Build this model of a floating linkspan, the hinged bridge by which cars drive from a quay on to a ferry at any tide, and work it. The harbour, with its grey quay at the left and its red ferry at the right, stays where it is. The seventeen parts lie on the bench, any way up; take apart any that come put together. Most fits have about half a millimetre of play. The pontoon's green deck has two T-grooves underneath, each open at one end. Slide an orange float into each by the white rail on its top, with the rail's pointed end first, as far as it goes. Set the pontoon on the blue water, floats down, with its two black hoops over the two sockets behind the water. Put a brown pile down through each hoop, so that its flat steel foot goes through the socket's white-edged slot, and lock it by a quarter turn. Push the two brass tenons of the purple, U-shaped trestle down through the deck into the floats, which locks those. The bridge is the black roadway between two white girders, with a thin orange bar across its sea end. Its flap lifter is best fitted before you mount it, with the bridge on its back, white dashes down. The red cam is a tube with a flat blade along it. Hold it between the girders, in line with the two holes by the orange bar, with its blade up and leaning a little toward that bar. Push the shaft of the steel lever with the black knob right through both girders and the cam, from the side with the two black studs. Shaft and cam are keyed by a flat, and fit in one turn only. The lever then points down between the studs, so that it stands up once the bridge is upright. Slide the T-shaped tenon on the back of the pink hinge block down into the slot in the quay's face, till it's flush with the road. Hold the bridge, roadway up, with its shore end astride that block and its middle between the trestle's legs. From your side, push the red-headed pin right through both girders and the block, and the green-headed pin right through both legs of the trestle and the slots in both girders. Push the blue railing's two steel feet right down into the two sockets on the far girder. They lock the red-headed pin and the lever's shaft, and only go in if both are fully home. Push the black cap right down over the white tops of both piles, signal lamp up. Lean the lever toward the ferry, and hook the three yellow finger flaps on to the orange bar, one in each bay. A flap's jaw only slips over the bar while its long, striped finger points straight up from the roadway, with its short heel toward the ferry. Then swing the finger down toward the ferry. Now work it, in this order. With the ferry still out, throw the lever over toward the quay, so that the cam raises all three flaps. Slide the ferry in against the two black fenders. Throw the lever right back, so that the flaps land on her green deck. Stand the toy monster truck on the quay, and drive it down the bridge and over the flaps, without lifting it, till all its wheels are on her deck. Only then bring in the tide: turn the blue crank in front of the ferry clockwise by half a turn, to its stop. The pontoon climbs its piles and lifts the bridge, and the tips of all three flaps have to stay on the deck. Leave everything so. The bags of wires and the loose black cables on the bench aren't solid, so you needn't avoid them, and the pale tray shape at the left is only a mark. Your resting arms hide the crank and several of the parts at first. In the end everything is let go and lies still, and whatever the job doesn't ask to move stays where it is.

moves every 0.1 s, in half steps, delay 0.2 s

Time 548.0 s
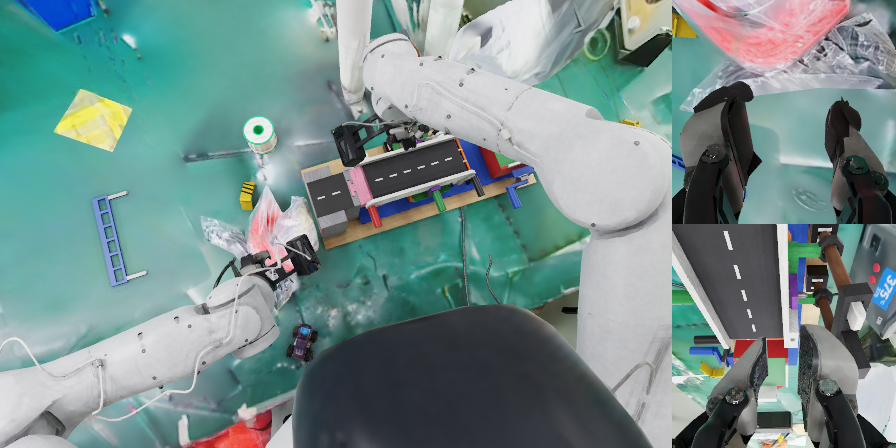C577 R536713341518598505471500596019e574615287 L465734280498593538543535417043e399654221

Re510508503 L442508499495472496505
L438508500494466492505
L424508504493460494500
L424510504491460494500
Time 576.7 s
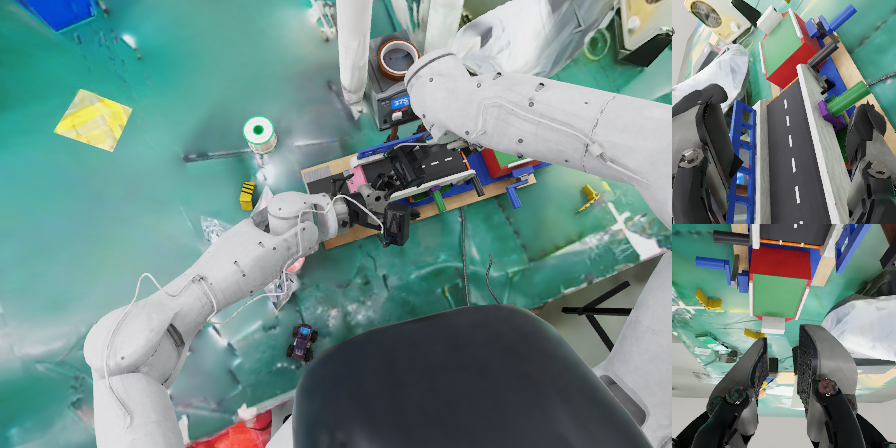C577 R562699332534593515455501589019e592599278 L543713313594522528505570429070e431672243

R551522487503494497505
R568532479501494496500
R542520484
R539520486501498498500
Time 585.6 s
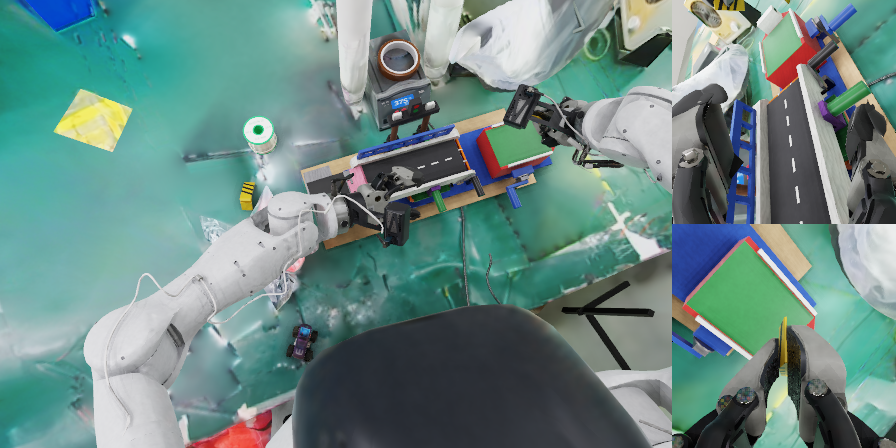C577 R598712349479586547546466582005e640625252 L543713313594522528505570429070e431672243

R465498501507524529497
R463498500509524529497
R458504495507524529497
R452508493507522529497
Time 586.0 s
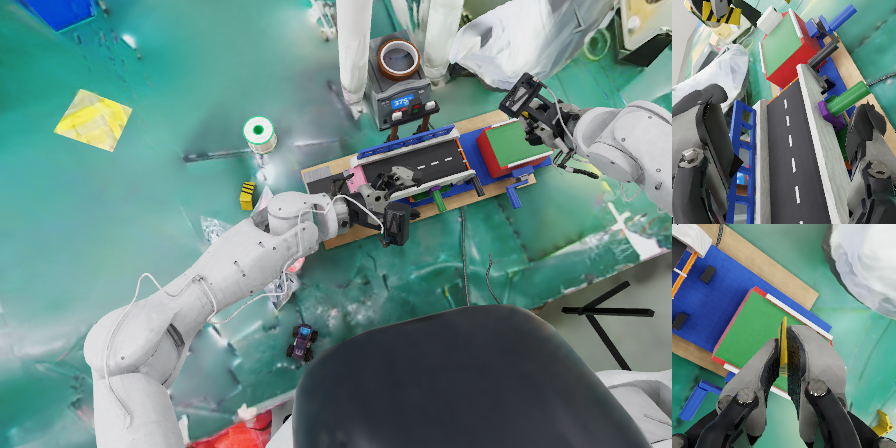C577 R591711351472577557566473570005e642629250 L543713313594522528505570429070e431672243

R453512489507522529497
R458518486507524529497e504524495
R463520484507524529497
R465522482505522528497
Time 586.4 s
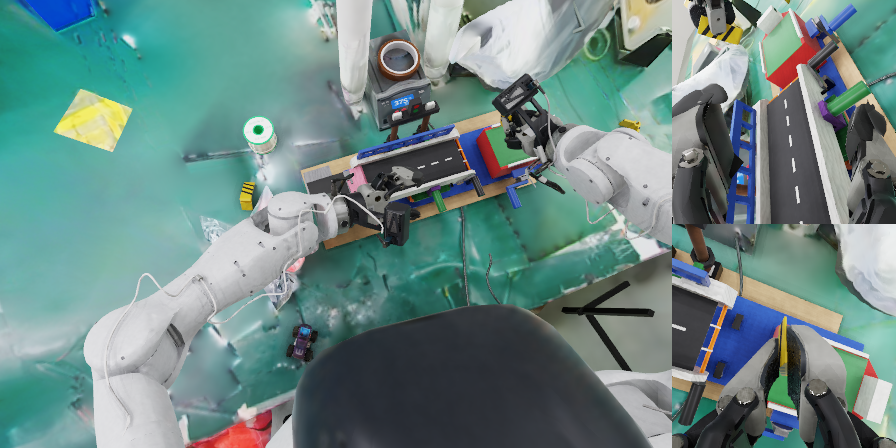C577 R583712350467567566582485555005e643633249 L543713313594522528505570429070e431672243

R470524481505522526497
R470524481507524527497
R468530479504518522497
R473534478502512515497
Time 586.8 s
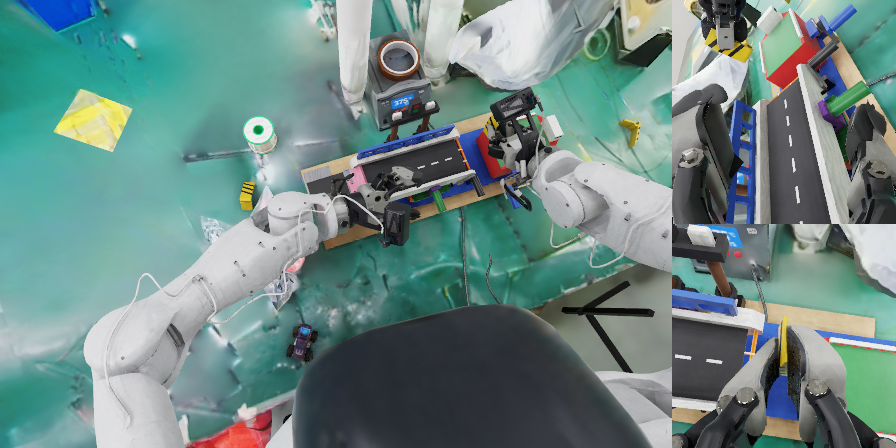C577 R577715348467556576592501539005e642636251 L543713313594522528505570429070e431672243

R479528484501508513497
R483524485501506511497
R489512493501504504497
R495514495
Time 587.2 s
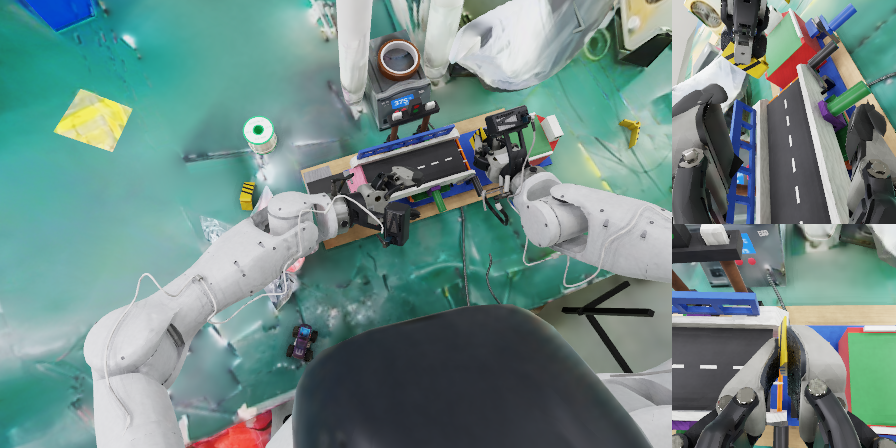C577 R573720345468552579594509532005e640637254 L543713313594522528505570429070e431672243

R494512498
R496516499
R498514501
R499514502
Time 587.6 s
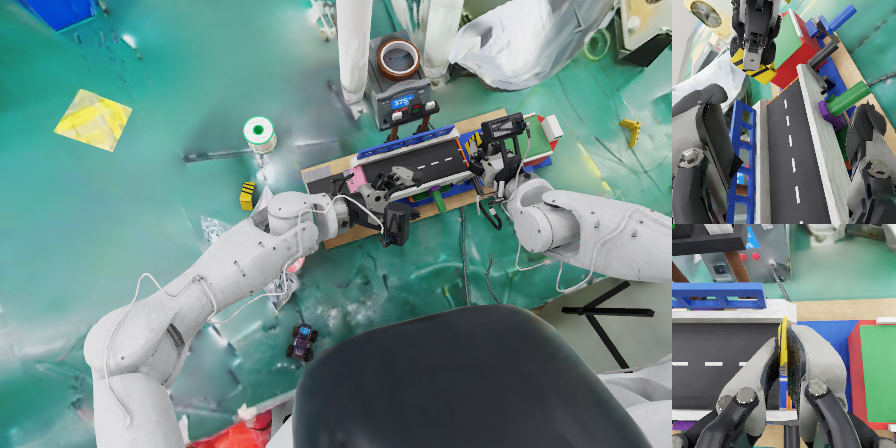C577 R572723344468551580594510531005e639637257 L543713313594522528505570429070e431672243

R499512502
R499508502
hold
hold
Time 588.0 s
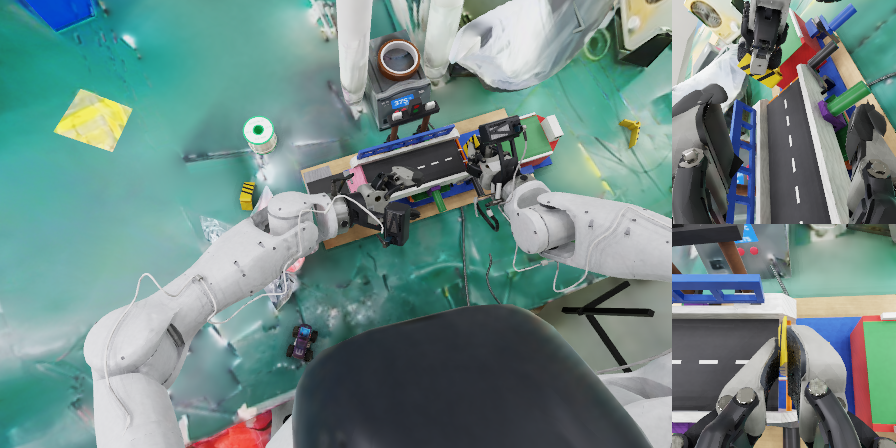C577 R572725343468552580594510531005e638638259 L543713313594522528505570429070e431672243

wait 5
R498508501488502497497
R497516503477502494497
R495508509481500495497
R497504510488500497497
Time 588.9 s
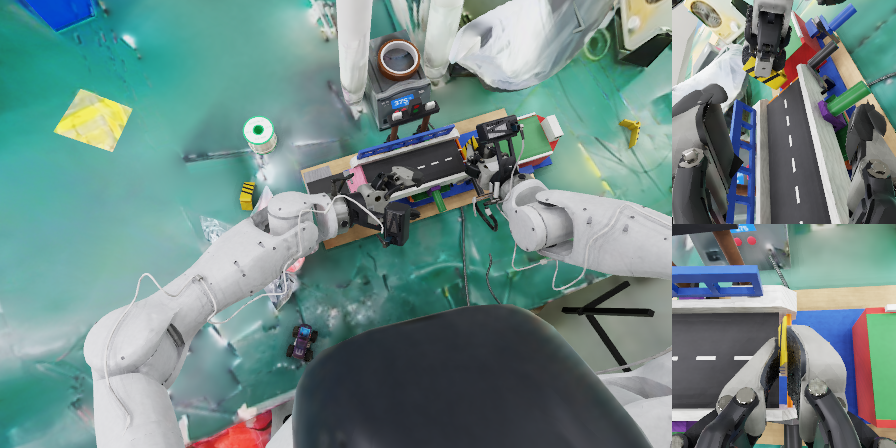C577 R571728343470559575595511530005e637637260 L543713313594522528505570429070e431672243

R498506506494500498497
R497504503
R499502502504500501497
R500502500508500502497
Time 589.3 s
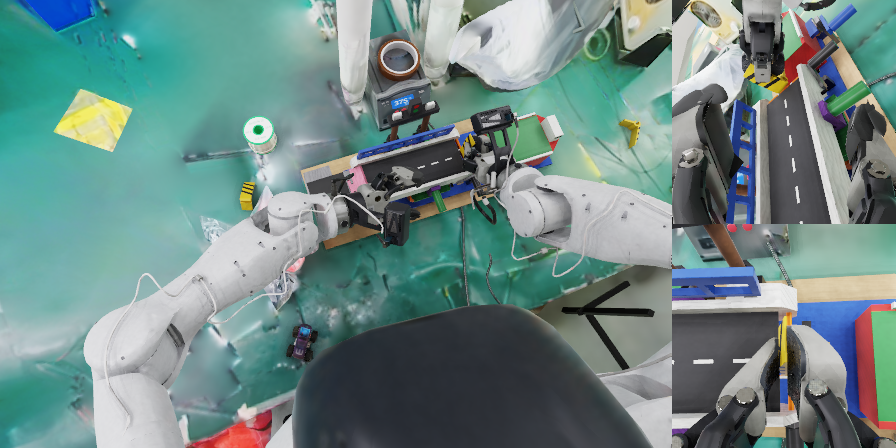C577 R571729345471563572595511529005e635636262 L543713313594522528505570429070e431672243

R501502496512500503497
R502502494515502504497
R504502493517502505497
R503502490517502505497
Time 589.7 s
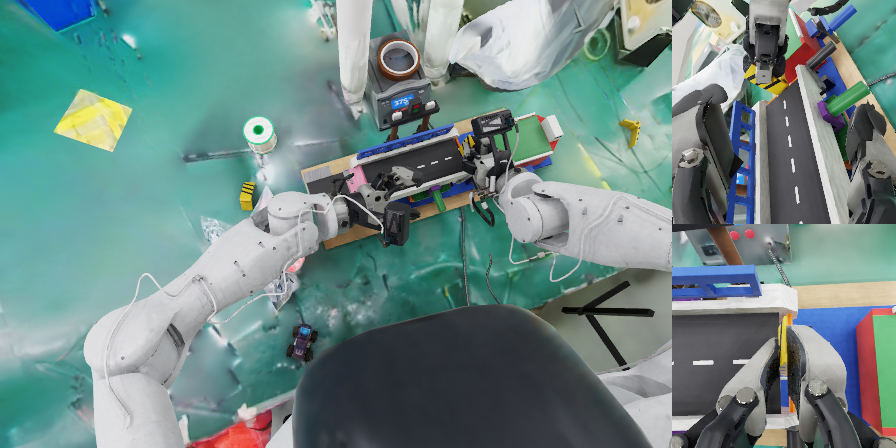C577 R571729345470558576595511529005e635637262 L543713313594522528505570429070e431672243

R502502492510502503497
R501504496
R501502498
R501504498
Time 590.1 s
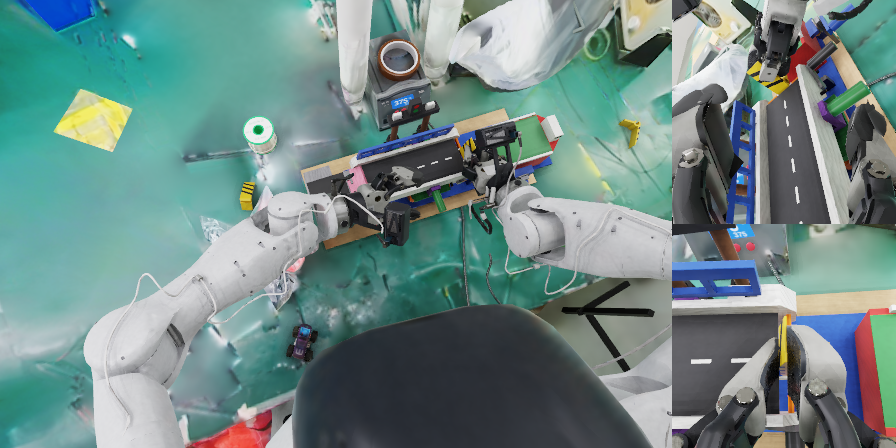C577 R571729344469550581595511529005e635640262 L543713313594522528505570429070e431672243

R501506498
R501508498
R501506498
R501504498
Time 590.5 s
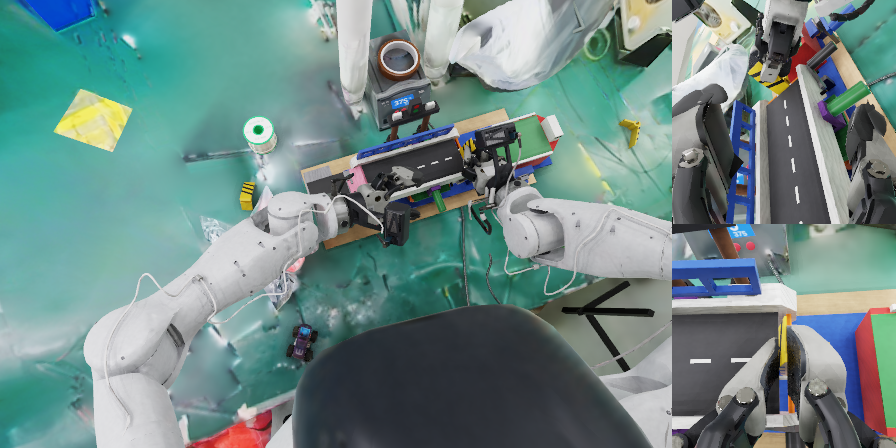C577 R571730343469549581595511529005e635640262 L543713313594522528505570429070e431672243

hold
hold
R500506500
R500508500
R500510500
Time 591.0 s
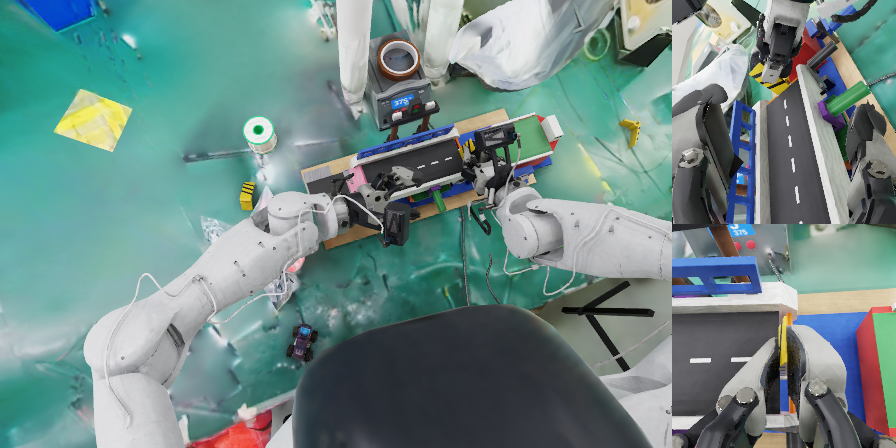C577 R571730343469550581595511529005e635640263 L543713313594522528505570429070e431672243

R499510502
R499506502
hold
hold
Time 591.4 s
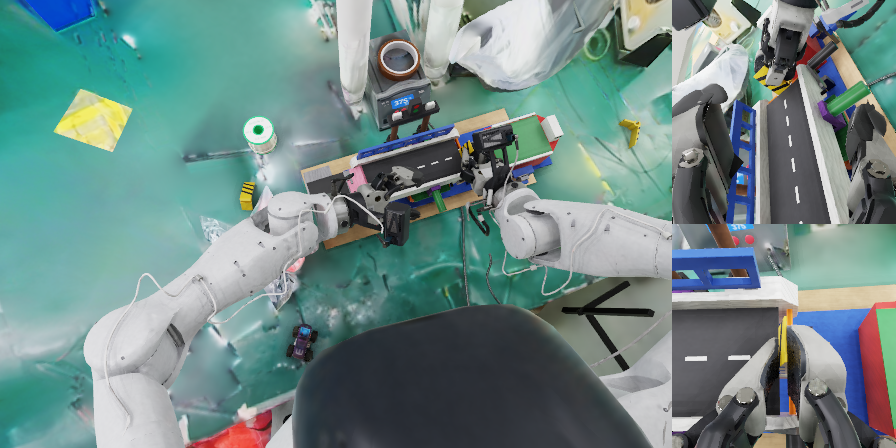C577 R571732343469550581595511529005e634641263 L543713313594522528505570429070e431672243

hold
R506500502495498517497
R510498503491498533497
R512500503488500536497
R512502503488502536497
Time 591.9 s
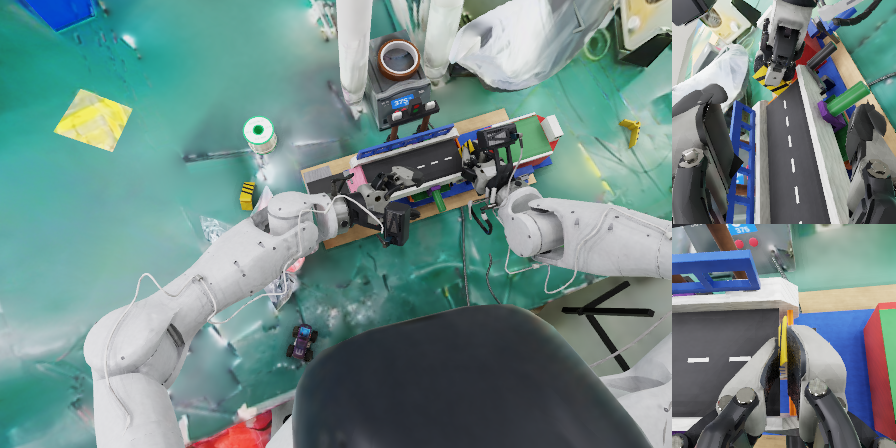C577 R571732344462548579593523530005e635641262 L543713313594522528505570429070e431672243

R512502503488500536497
R512502503488500536497
R512504503488500536497
R512504503488500536497
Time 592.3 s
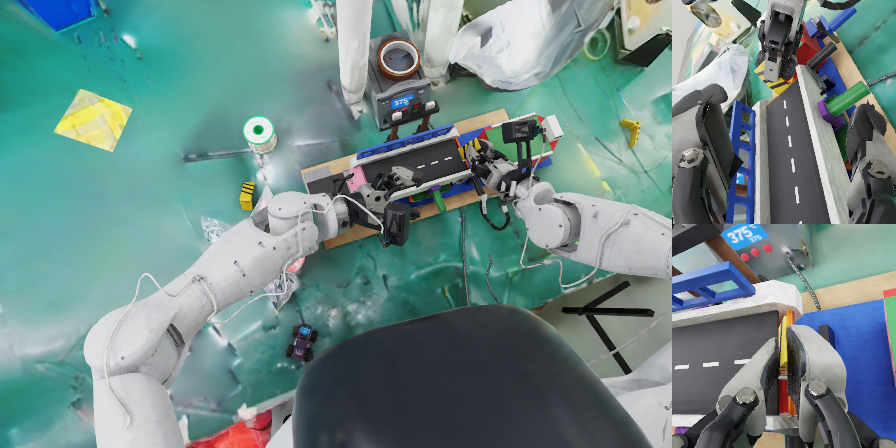C577 R573732344450543575583550526005e637643259 L543713313594522528505570429070e431672243

R510506503488500536497e499522498
R510508503488500536497e496524501
R510508503488500536497
R508508502488500536497
